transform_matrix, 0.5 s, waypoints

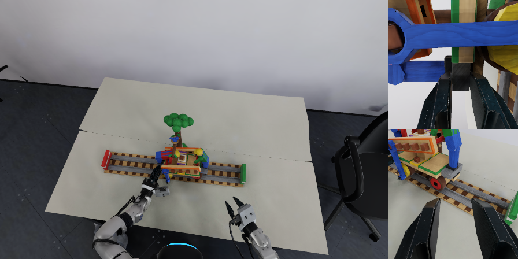R 268 -153 165, 80 53 -27, 55 -83 0, 30. L 404 150 74, 96 -28 0, 0 0 -100, 16. Camera 49 -21 1073, 49 3 -87, 9 -100 1
right matrix: 0.221 0.551 0.805 0.268 0.147 -0.835 0.531 -0.153 0.964 0.001 -0.266 0.165; gripper: 0.030
left matrix: -0.280 -0.002 0.960 0.404 -0.960 -0.004 -0.280 0.150 0.004 -1.000 -0.001 0.074; gripper: 0.016

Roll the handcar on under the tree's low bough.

right matrix: 0.221 0.551 0.805 0.268 0.148 -0.835 0.530 -0.153 0.964 0.002 -0.266 0.165
left matrix: -0.165 -0.009 0.986 0.406 -0.986 -0.005 -0.165 0.221 0.006 -1.000 -0.008 0.073; gripper: 0.014
